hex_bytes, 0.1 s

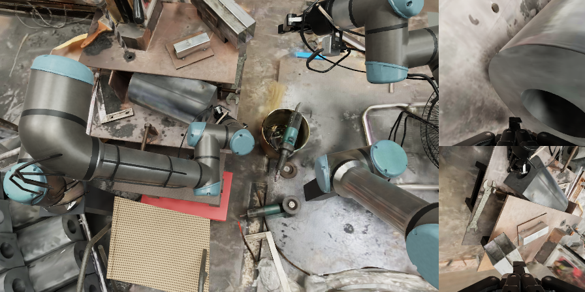R 167 623 537, -57 72 39, -82 -50 -28, 0. L -19 1004 448, -26 74 62, -29 -67 68, 0. Camera 1035, -1 95 31, 100 1 0

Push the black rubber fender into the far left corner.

800800800800800800FFC80881D80F800800800FFF
